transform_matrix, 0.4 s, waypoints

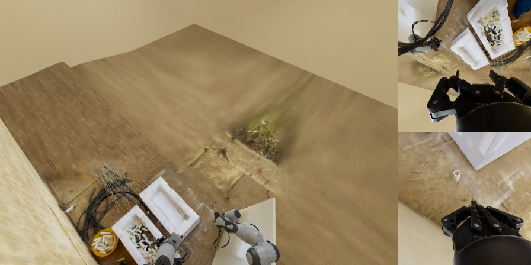R 569 -107 68, 9 47 -88, 99 8 15, 2. L 348 233 689, 50 0 -87, -3 100 -1, 87. Camera 81 79 2026, 63 -5 -78, -7 -100 0
right matrix: -0.140 0.986 0.090 0.569 0.878 0.081 0.471 -0.107 0.457 0.145 -0.877 0.068; gripper: 0.002
left matrix: -0.868 -0.032 0.496 0.348 -0.034 0.999 0.004 0.233 -0.496 -0.013 -0.868 0.689; gripper: 0.087

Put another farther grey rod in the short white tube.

right matrix: -0.445 0.870 0.213 0.547 0.895 0.425 0.134 -0.078 0.026 0.250 -0.968 0.094; gripper: 0.000
left gripper: 0.088
